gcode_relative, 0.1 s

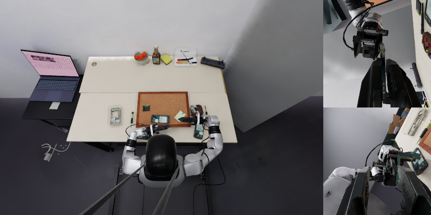R 268 -106 188, 2 100 4, 40 3 -91, 33. L 237 -34 141, 16 -98 10, 32 -4 -95, 5. Camera -46 -2 1002, 44 1 -90, 1 -100 -1

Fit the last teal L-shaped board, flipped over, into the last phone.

T1 G91 G1 X-0.1 Y0.7 Z-2.3 A-0.6 B-0.2 C0.0 S34.1
T2 G91 G1 X0.2 Y-1.5 Z-0.1 A0.3 B-0.6 C-0.4 S0.3
